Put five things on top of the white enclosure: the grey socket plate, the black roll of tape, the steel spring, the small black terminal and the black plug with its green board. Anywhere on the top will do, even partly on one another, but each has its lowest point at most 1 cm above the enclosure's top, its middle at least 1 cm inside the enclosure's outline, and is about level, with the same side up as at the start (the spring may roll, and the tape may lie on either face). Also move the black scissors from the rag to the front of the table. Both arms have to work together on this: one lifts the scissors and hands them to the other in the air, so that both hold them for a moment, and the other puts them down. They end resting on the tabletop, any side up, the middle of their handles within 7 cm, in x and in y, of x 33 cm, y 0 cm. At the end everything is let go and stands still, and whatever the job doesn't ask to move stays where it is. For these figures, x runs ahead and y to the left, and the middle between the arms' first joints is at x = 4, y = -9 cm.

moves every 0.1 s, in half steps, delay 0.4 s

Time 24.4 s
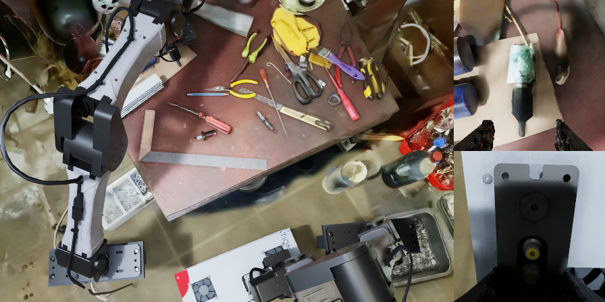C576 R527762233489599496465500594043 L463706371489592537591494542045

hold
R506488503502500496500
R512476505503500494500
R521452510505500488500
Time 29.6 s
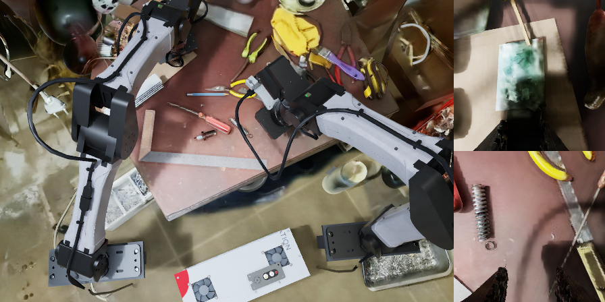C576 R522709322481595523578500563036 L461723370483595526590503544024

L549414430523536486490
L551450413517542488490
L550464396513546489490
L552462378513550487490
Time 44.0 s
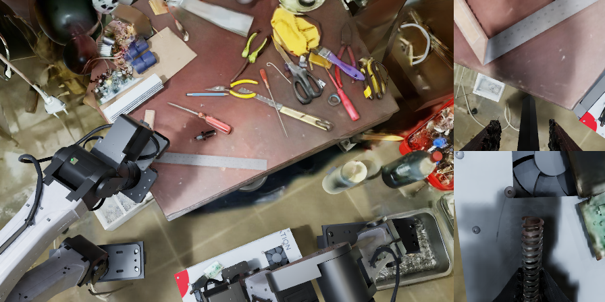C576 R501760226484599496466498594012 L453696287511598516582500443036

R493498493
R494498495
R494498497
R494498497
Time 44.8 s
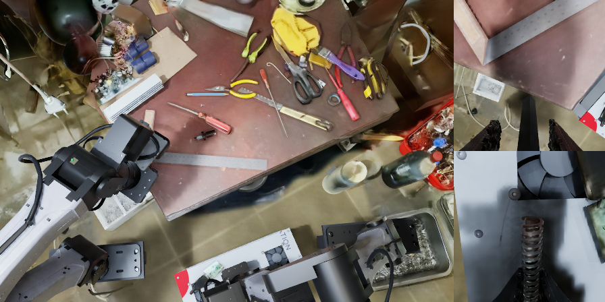C576 R501761225484599494466500594012 L453696287511598516582500443036

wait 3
R502500502500500498517 L516506518504510498500
R504502502500500498517 L531510535508520499500
R508480503502500496514 L562522566514540497500
R516458506503500494500 L589528595521556494500
R531416513505500486500 L598528604523564492500
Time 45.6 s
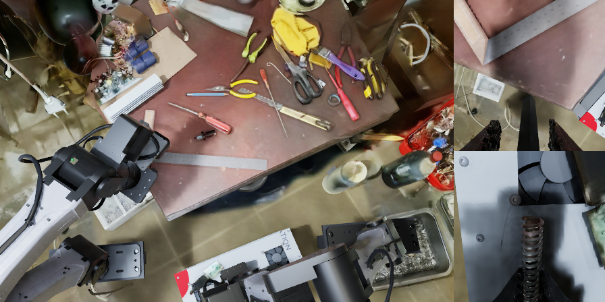C576 R500761225483598494466500594013 L453696287511598516582500443036

R546374521506498480500 L602522604523566490500
R551342531506498482500 L596514590521562490500
R560336542506496480500 L587514575517556490500
R568342565506498480500 L577510560515548489500
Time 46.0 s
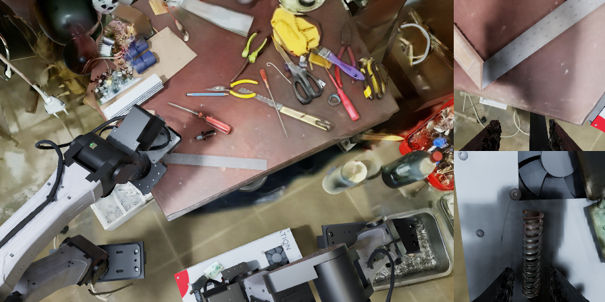C576 R501760226486599495466500594028 L457702293510598515573503431036

R570348583504500482500 L569508551513542489500
R574362608505530486500 L562504542511536489500
R577374620507556491500 L557504536509532491500
R582398631505572492500 L546500525507524491500
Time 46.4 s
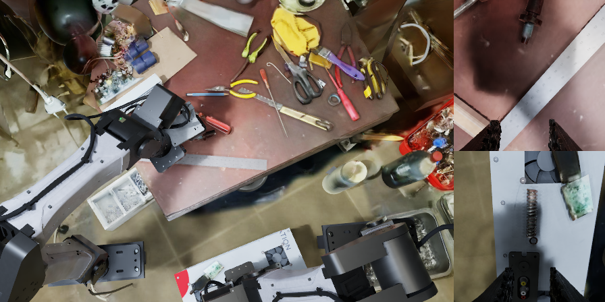C576 R504737227487599495465500594028 L467707305515597517553506416036

R583420639505578492500 L538498518505518490500
R584446651505576494500 L535494511503512492500
R587466655505570494500 L533496511503510492500
R589482657505566494500 L531496511503508492500
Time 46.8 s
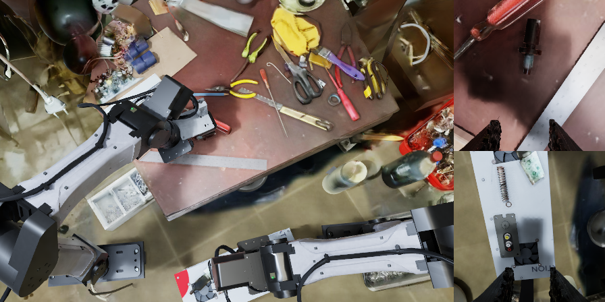C576 R510716243487599497483501599028 L472709310518597517541509409036

R591492658505560492500 L529498507503508492500
R587494655503558492500 L525498507503508494500
R581494657503556492500 L518496506503506494500
R569490655499556490500 L510496505
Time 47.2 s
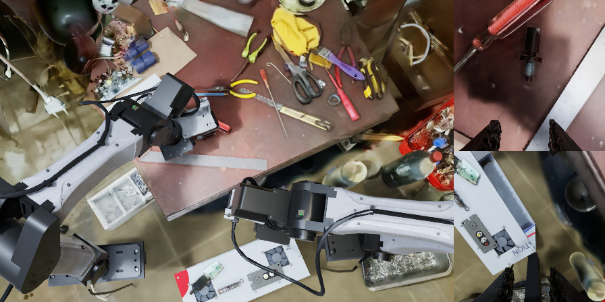C576 R519706272484599503532502595028 L473709311520596518538509408036

R561488657499558490500 L504498502
R552486652497544492505
R550488648495532491505
R542488647495520491500
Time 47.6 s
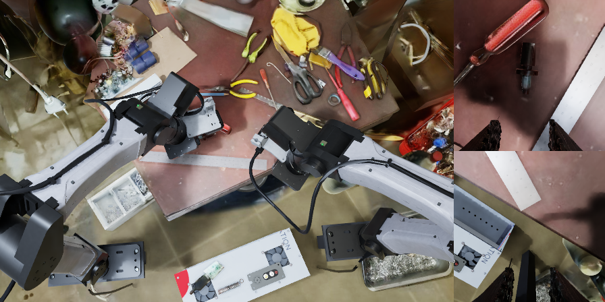C576 R530706295489599508563501578028 L476709312523596518536509407036

R534488646495514491500
R523488635497508494500
R516488622499506494500
R516490586499502494500
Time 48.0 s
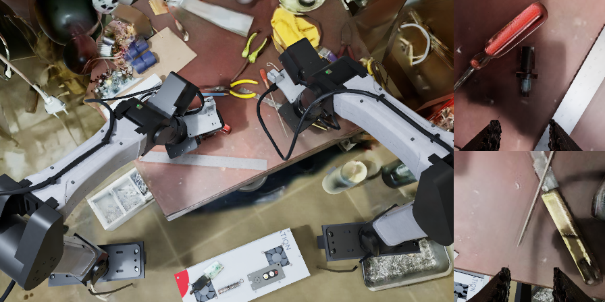C576 R536705323493599509582501558032 L476708312524595518535509407036

R516492560497502494500
R519496534493500493500
R520496526493500493500
R520498518495500493500
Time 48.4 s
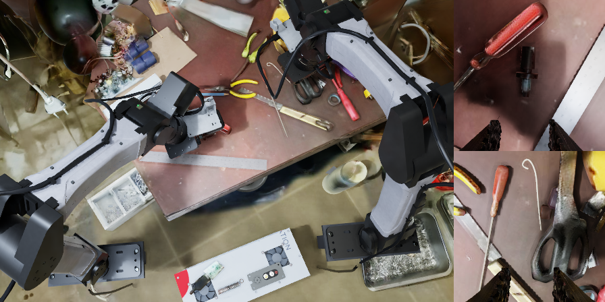C576 R537704350493599512586500551032 L476708312524595518535509407036

R519498512495500493500
R520498504495500493500
R520498498495500493500
R523500492495500493500
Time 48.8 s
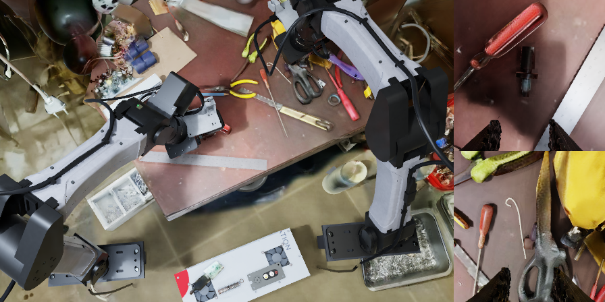C576 R536703359493599513587500550032 L476708312524595518535509407036

R523500492495500493500
R521500494495500493500
R521500494497500494500
R518500496497500494500
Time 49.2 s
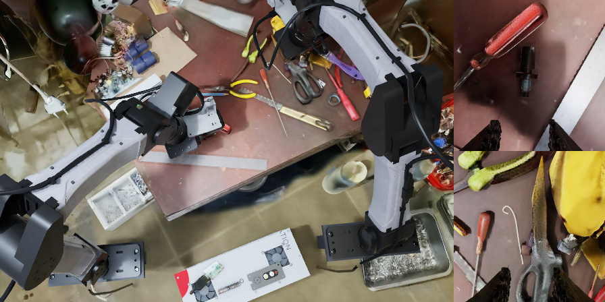C576 R535703361493599513587500550032 L476708312524595518535509407036

R515500495
R508500497
hold
hold
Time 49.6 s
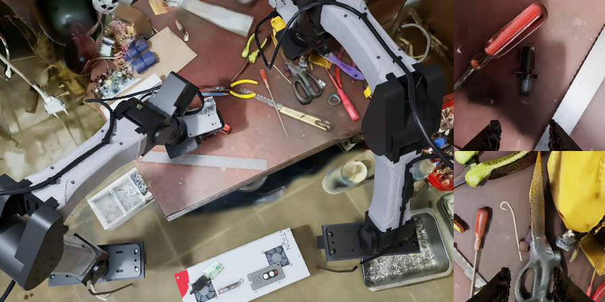C576 R537703360494599511587500549032 L476708312524595518535509407036

hold
hold
hold
hold
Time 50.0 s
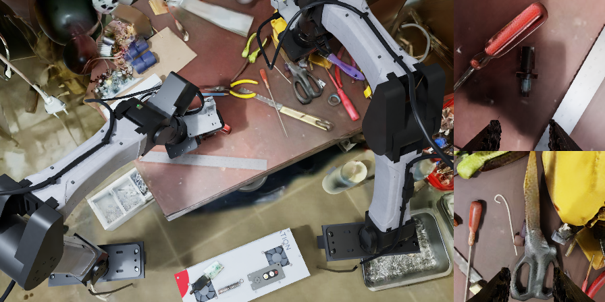C576 R538703359496599510587498550032 L476708312524595518535509407036

L502516504496500504500
L505532509491502507500
L505544509489504509500
L503546506489506511500
L504540504491506509500
L504534504491504507500
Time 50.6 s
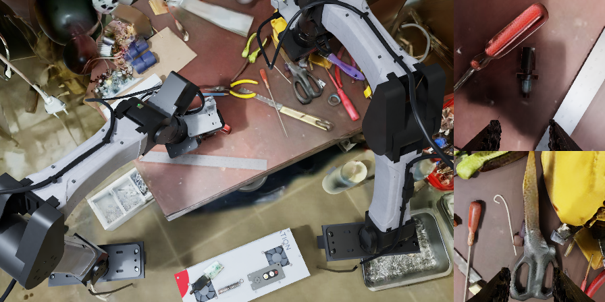C576 R538703360496599510587498550032 L477709313523596517535508407036

L502532500493504507500
L502530498493504507500
L502526496493504505500
L502524498495504506500
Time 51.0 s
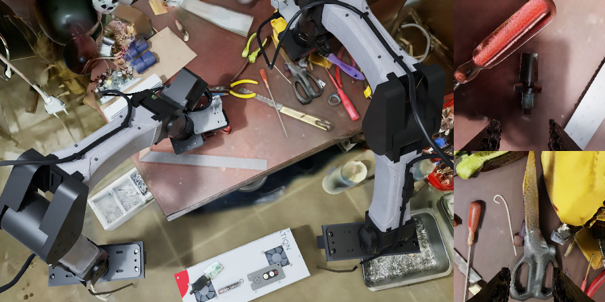C576 R538703360496599510587498550032 L478716314519598511534504406036

L502520496495504506500
L502520496495504506500
L503514494498504504500
L501510494
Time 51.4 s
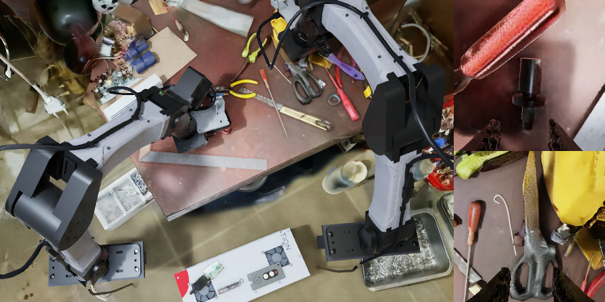C576 R538703360496599510587498550032 L478721315517598508534502406036

L499506492
L499506494
L499506494
L499506494
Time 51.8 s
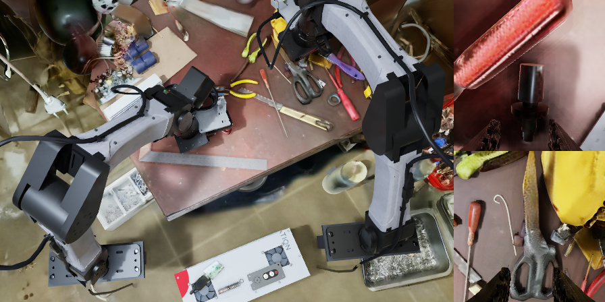C576 R538703360496599510587498550032 L479723315515599506533500406036

L499506494
L497506494
L496506496498502502469
L494504495498500502469
L494504497498500502485
L494504497498500502490
L494504497498500502490
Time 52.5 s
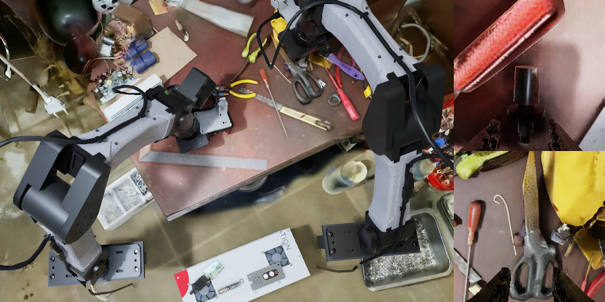C576 R538703360496599510587498550032 L479723315515599506532500405021

L496504498498500502490
L496504498
L496504498
L498504500
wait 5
L496486496
L495468491496500504490
L496454496498500502490
L500440500500500500490
L502446504
L502452504
